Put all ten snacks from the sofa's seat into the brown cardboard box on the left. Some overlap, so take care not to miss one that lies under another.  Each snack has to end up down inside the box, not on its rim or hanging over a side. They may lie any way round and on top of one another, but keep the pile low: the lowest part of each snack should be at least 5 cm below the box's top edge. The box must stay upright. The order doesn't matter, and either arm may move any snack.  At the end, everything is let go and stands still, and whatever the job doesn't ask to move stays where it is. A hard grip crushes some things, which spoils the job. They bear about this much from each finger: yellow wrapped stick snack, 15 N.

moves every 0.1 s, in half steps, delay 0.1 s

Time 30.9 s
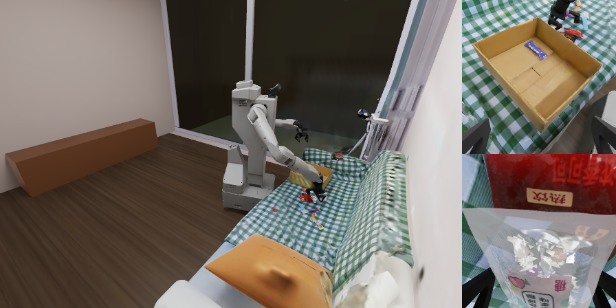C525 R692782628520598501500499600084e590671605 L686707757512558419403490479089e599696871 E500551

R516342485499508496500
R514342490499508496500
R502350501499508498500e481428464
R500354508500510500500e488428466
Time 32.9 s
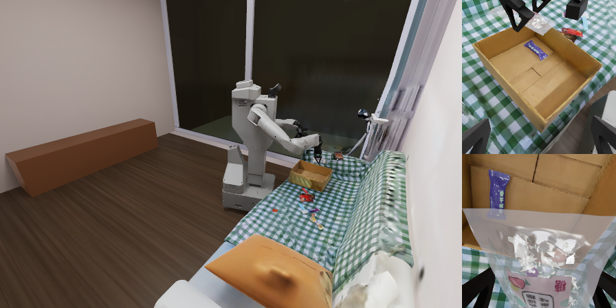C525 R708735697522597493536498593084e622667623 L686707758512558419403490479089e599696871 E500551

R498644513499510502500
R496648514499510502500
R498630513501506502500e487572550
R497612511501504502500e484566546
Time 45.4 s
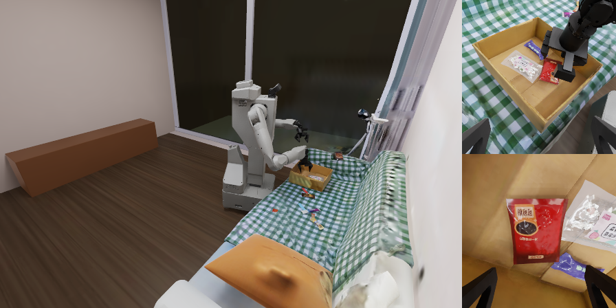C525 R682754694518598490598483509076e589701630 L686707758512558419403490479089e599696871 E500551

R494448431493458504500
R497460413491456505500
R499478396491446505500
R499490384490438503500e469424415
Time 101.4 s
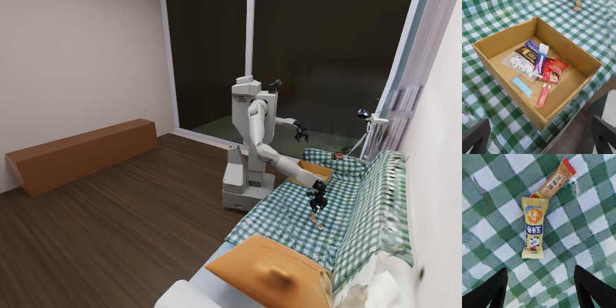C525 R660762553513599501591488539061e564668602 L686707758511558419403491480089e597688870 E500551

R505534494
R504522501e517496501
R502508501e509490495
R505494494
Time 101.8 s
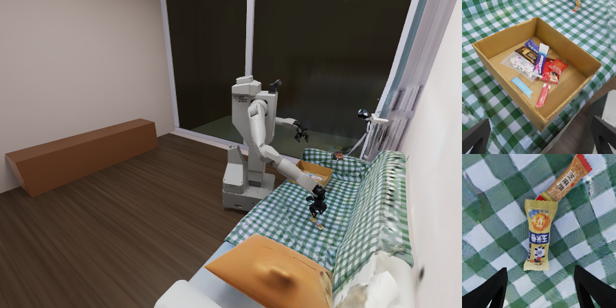C525 R660770555511599502591489541061e568671604 L686707758511558419403491480089e597688870 E500551

R508488493
R504490493
R502494493
R500494494
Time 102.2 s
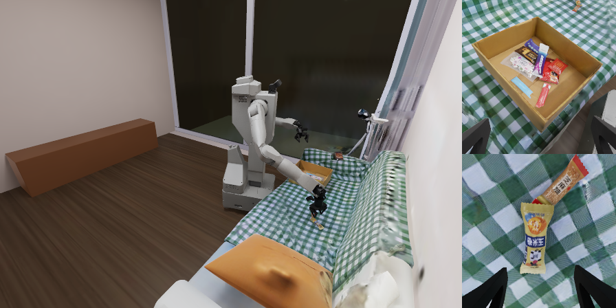C525 R661769555512599502591488541061e568670604 L686707758511558419403491480089e597688870 E500551

R501494496
R501496498
hold
hold
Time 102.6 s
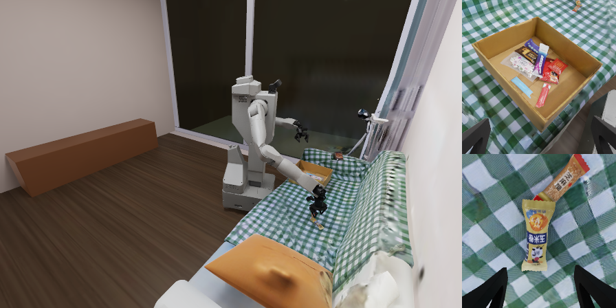C525 R661768553513599501591487539061e570671605 L686707758511558419403491480089e597688870 E500551

hold
R503526495500502500500
R503556489498506499500
R501568489498508501500
R510572512
R508556514
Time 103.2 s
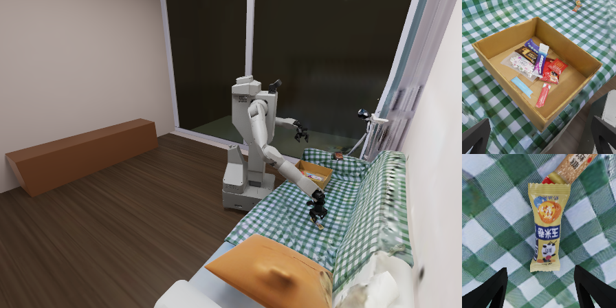C525 R661779550514599499593487535061e575674608 L686707758511558419403491480089e597688870 E500551

R511536509
R509524508
R504516499
R498512499e517492501
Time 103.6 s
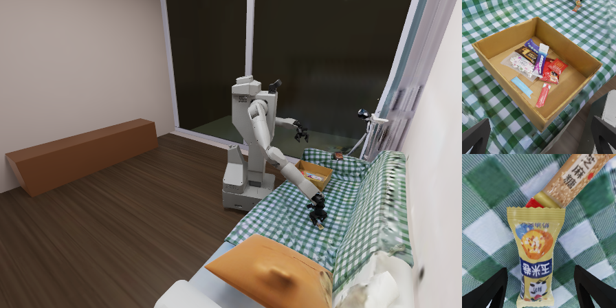C525 R663785551515599500593486535061e582677612 L686707758511558419403491480089e597688870 E500551

R499510502e512492499
R504502499498500501495
R501502498498502501495
R499504504501500502495
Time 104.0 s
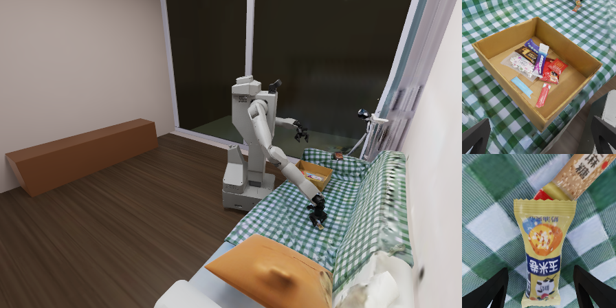C525 R663786550514599499593487535056e584676612 L686707758511558419403491480089e597688870 E500551

R497504505501500502495
R497502503501500502495
R497502503501498502495
R499500502500498500495
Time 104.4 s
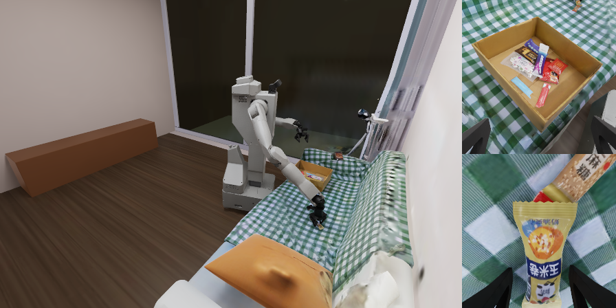C525 R663786550514599499593487535050e584677612 L686707758511558419403491480089e597688870 E500551

R499500502500500500495
R498500501500500500495
R498498499500500500495
R500498500500500500495
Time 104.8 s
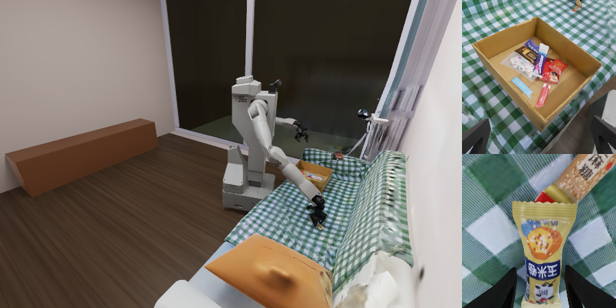C525 R663786550514599499593487535041e584677613 L686707758511558419403491480089e597688870 E500551

hold
hold
hold
R500470500
R499444498
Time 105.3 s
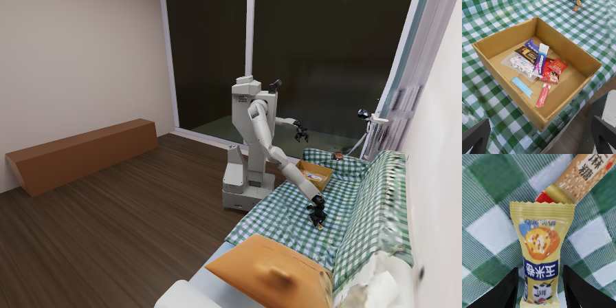C525 R664784553513599501593488536040e580674610 L686707758511558419403491480089e597688870 E500551

R502400499499502498500
R492370486498508501500
R492348486498512499500
R494350495498512499500
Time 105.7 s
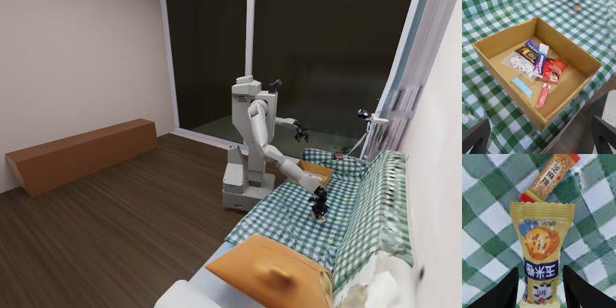C525 R664763553513599500594488531040e570668603 L686707758511558419403491480089e597688870 E500551

R501364510498510499500
R501378518498512499500
R508402533499510498500
R512420542500508500500
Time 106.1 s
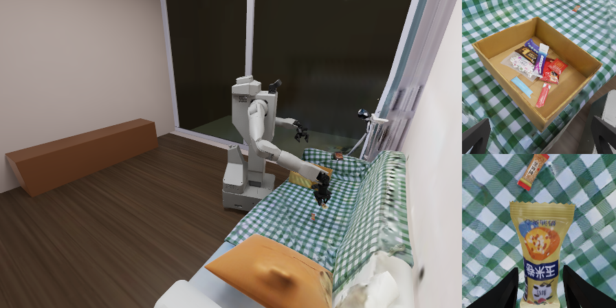C525 R665736557514599497597487521040e560656596 L686707758511558419403491480089e597688870 E500551

R515452552500510500500
R521474565502510499500
R530490595502512499500
R539498620502514499500
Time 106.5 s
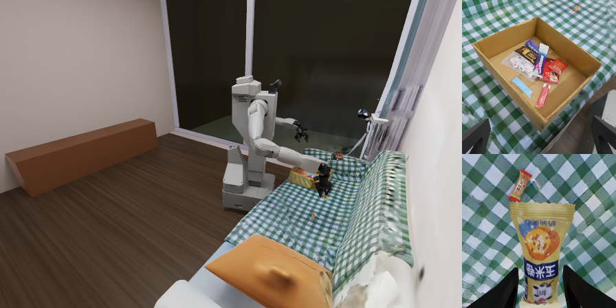C525 R668731567513599495598487513040e559655595 L686707758511558419403491480089e597688870 E500551

R548502644503514497500
R551502647503516497500
R548502644501518498500
R548502642501518498500
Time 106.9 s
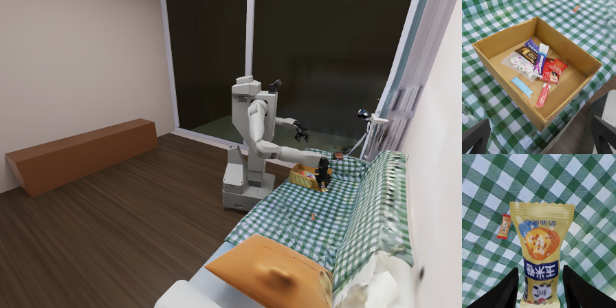C525 R678732594514599494599486499040e563662599 L686707758511558419403491480089e597688870 E500551

R548500644500518494500
R554494643499518488500
R552494643497516484500
R550496644499516484500
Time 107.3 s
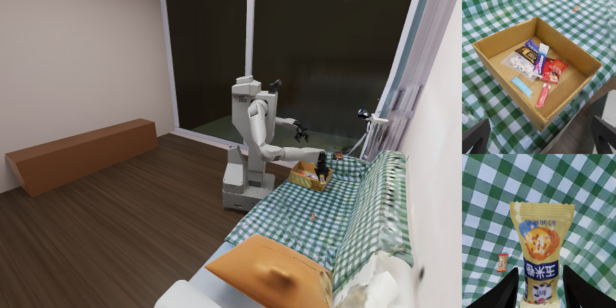C525 R688732624520597489596478484040e572673607 L686707758511558419403491480089e597688870 E500551

R551496646502516487500
R551496646505516490500
R553492645507516494500
R553490645507514496500
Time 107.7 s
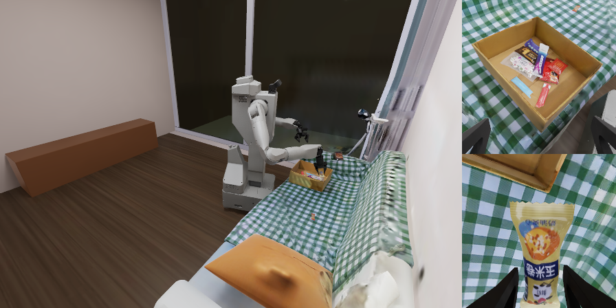C525 R697733652524596488592474472040e584682618 L686707758511558419403491480089e597688870 E500551

R550492627507512496500e567548580
R545494610506510498500e557544579
R532522587506510505500
R520546575505508511500
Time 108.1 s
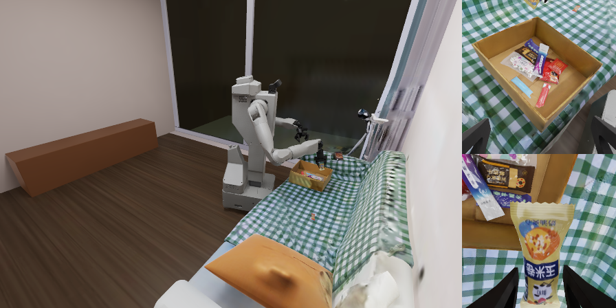C525 R704733672524597490590474466040e594689630 L686707758511558419403491480089e597688870 E500551

R516574547504508513500
R515594535503510512500e515542579
R509602522502510506500e495552583
R497614524501506504500
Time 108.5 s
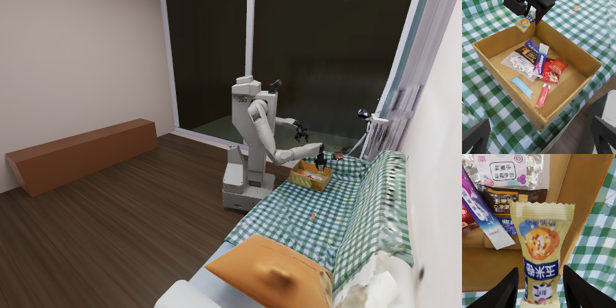C525 R709749675518598488588478458040e598696642 L686707758511558419403491480089e597688870 E500551

R484598525504500505500
R491568511
R499536502e488522543
R507516496e491520540
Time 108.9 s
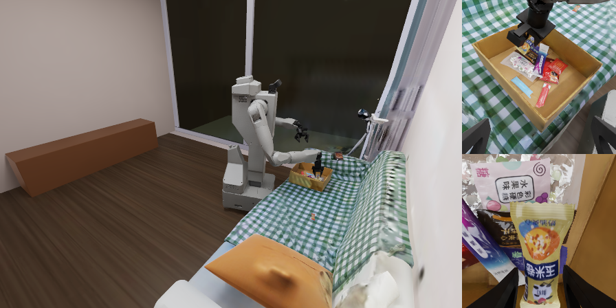C525 R706764679516598490589482458040e595702652 L686707758511558419403491480089e597688870 E500551

R499514502500502500516
R492512517502498501516
R495508510501498502510
Re498504513
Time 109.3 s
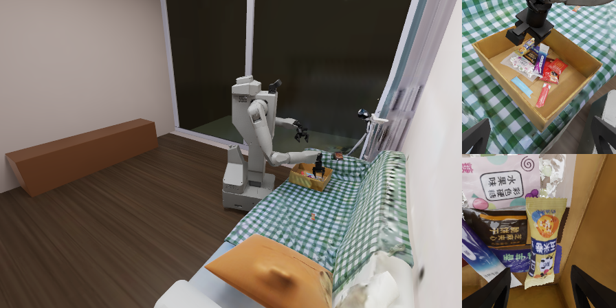C525 R706766679516598490589481458055e594704655 L686707758511558419403491480089e597688870 E500551

Re498504513
R499500504
R497502503
hold
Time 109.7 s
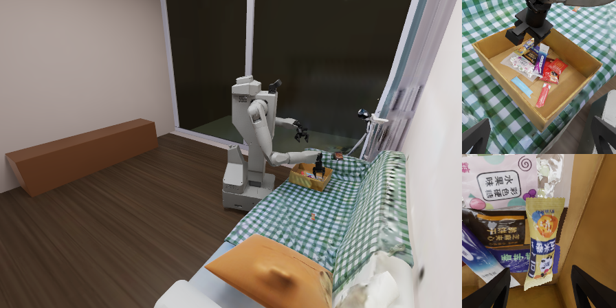C525 R707766678517598489589481458055e594705656 L686707758511558419403491480089e597688870 E500551

hold
hold
hold
hold
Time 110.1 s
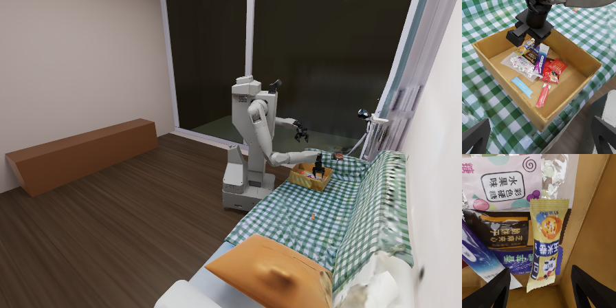C525 R707766679516598490589481458055e594705656 L686707758511558419403491480089e597688870 E500551

hold
R499496498
R499496498
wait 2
R501470498
R499444498
R500428487499500498495
R500424465499500498495e493490475
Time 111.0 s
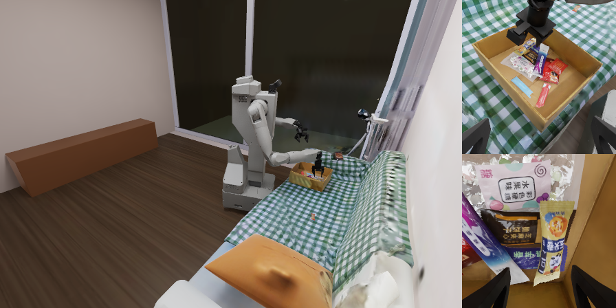C525 R705760680514599492590484459054e593704654 L686707758511558419403491480089e597688870 E500551

R485436434e477492465
R475450420
R449476396502498506500
R441484376502498508500
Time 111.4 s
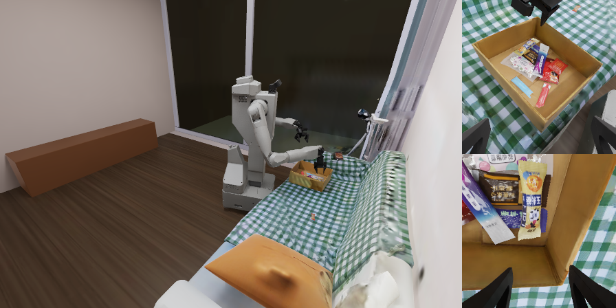C525 R701748666515599493590483459051e588701645 L686707758511558419403491480089e597688870 E500551

R441488355500500506500
R438492353500498506500
R439498362
R439504364499496502500
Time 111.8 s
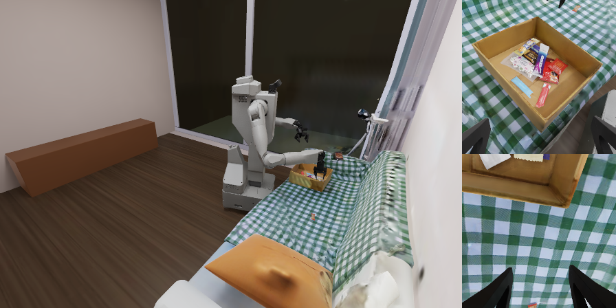C525 R690746637511599494591488460051e577696631 L686707758511558419403491480089e597688870 E500551

R439508362e438452424
R437510362499498504500e443446427
R435512350500498508500
R436514344498500509500
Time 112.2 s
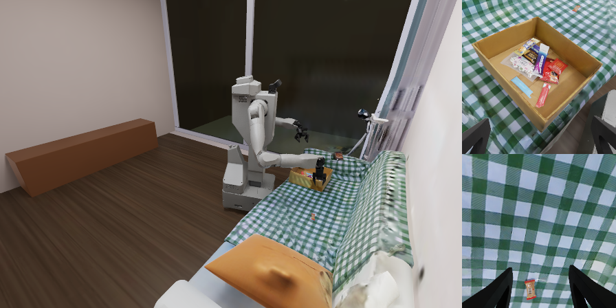C525 R679748611509599495592490463051e567689620 L686707758511558419403491480089e597688870 E500551

R441520361500500508500
R444526373503498510500
R452536391505498509500
R459536404504500507500
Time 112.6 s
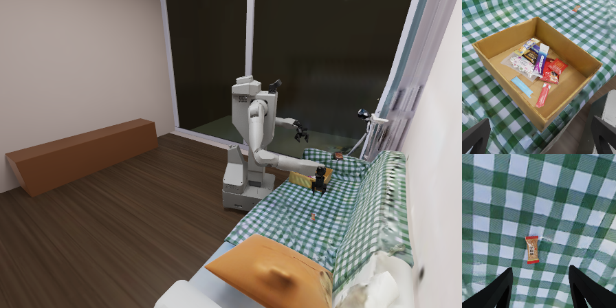C525 R665755582501600497593498464051e563683613 L686707758511558419403491480089e597688870 E500551

R472538427506500505500
R483540440
R493542462
R498548486
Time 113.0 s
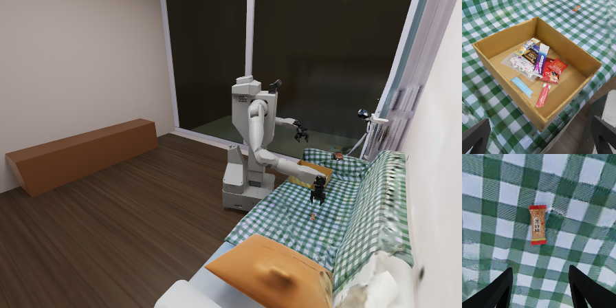C525 R661762571500600498593499463051e564682613 L686707758511558419403491480089e597688870 E500551

R502540501
R504526505
R507508502
R508498500
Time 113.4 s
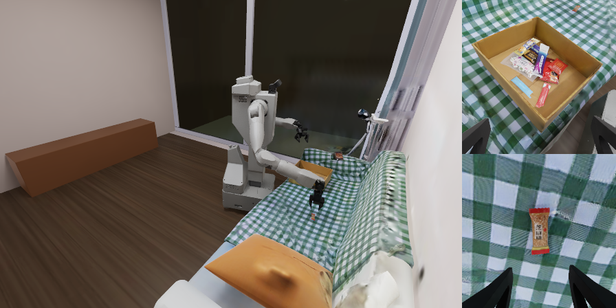C525 R661768572500600500593500464051e566684614 L686707758511558419403491480089e597688870 E500551

R506496498
R506496498
R504496499
R504496499
R504496499
R502498499
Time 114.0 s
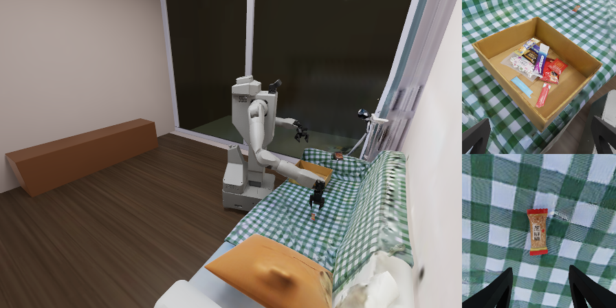C525 R662768572500600500593499464051e566684615 L686707758511558419403491480089e597688870 E500551

hold
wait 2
R497530503501498502500
R493560504
R493572506
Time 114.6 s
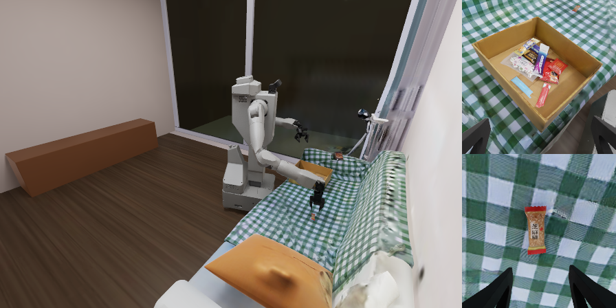C525 R661773570500600498593499464051e568685616 L686707758511558419403491480089e597688870 E500551

R498570513502498501500
R498554509
R506534505
R507520502
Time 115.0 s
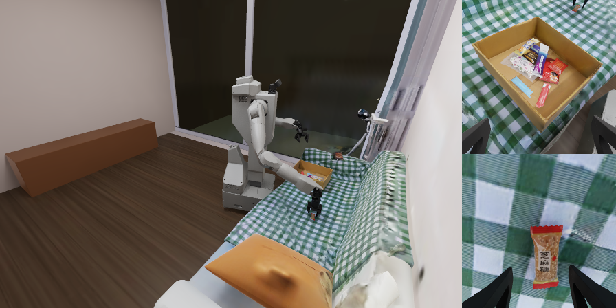C525 R660786572499600500594500465051e573688620 L686707758511558419403491480089e597688870 E500551

R506516500
R502512499500500500495
R500508500500500500495
R501506502500500500490
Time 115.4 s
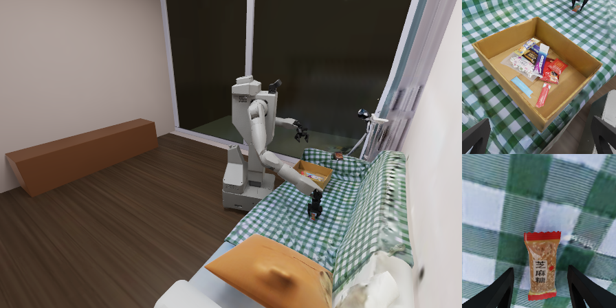C525 R660787571499600499594501465046e575689621 L686707758511558419403491480089e597688870 E500551

R503504503500500500490
R503504503499500498490
R503504503499500498490
R503502503499500498490
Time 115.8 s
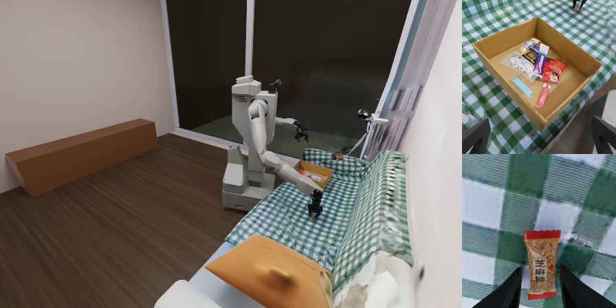C525 R660787571499600499594501465030e575689621 L686707758511558419403491480089e597688870 E500551

R504502505499500498490
R504502505500500500490
R503502503500500500495
R503502503500500500495
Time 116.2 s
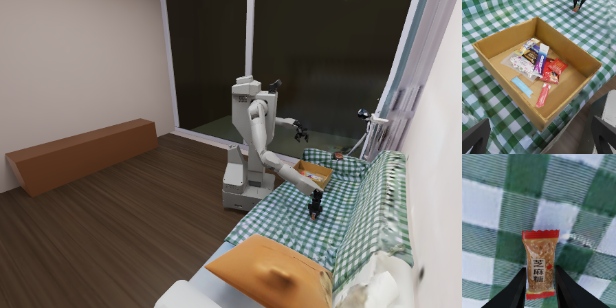C525 R661787571499600499594501465026e575689621 L686707758511558419403491480089e597688870 E500551

R501502504500500500495
R499502504500500500505
R499502504
R501500504
R501500504
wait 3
R501472502
R501444504
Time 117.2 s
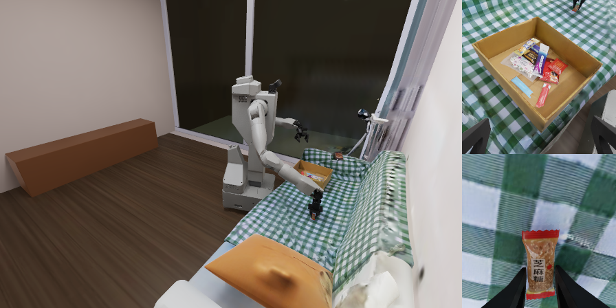C525 R661787571499600499594500466026e574688620 L686707758511558419403491480089e597688870 E500551

R498418501500498500500
R500404492499496498500
R500402492498494499500
R504410507498494501500
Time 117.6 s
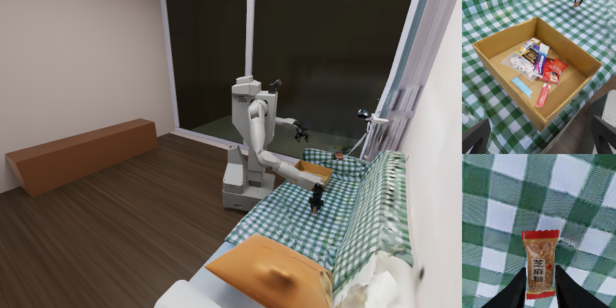C525 R663770575501600500595499470026e568686616 L686707758511558419403491480089e597688870 E500551

R513418530498492501500
R521424542499490498500
R526428555499488498500
R526432559498488499500
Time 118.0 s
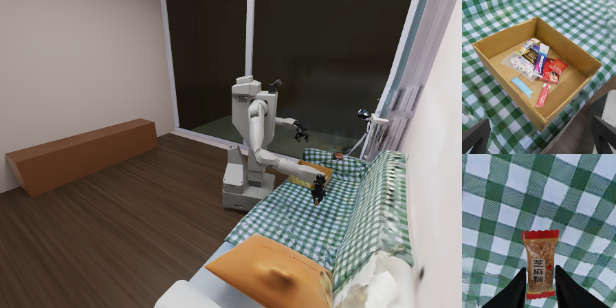C525 R667759585502600500597498476026e564683614 L686707758511558419403491480089e597688870 E500551

R532436568496486495500
R536442575496484495500
R539448584495480497500
R547450597496478495500
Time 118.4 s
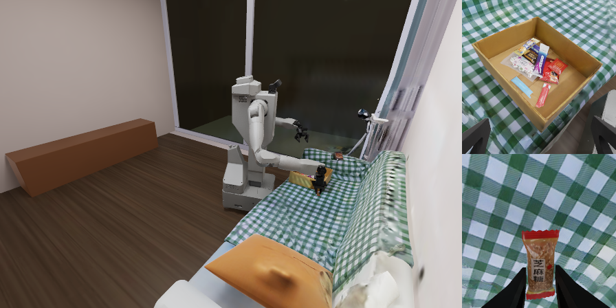C525 R674750601504600498599495488026e566684614 L686707758511558419403491480089e597688870 E500551

R561448609498476492500
R563452617498476494500e551500510
R564460621499474496500e563500515
R568456618499474496500
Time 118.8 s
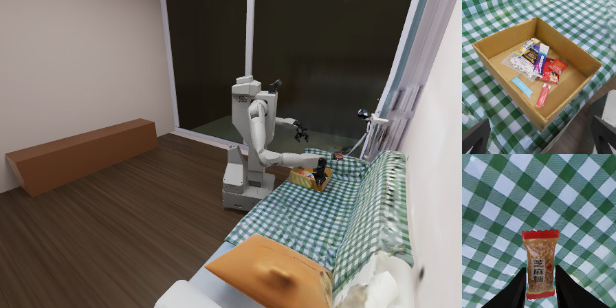C525 R685746626508600499599492507026e574686618 L686707758511558419403491480089e597688870 E500551

R572458619499474496500
R572464625499472496500
R567474630499470498500e585500540
R567478628498472499500e589494541
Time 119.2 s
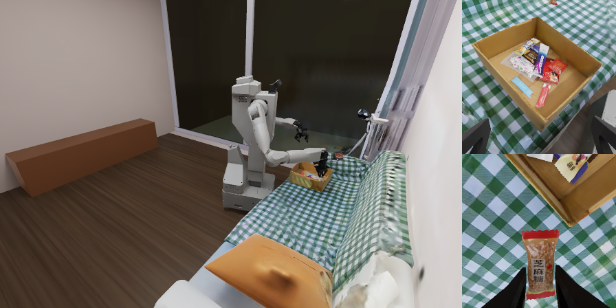C525 R698742653510599500596490527026e588689626 L686707758511558419403491480089e597688870 E500551

R572474617497476497500
R573474614496478495500
R562490607496480495500
R553504601497482497500e570492553
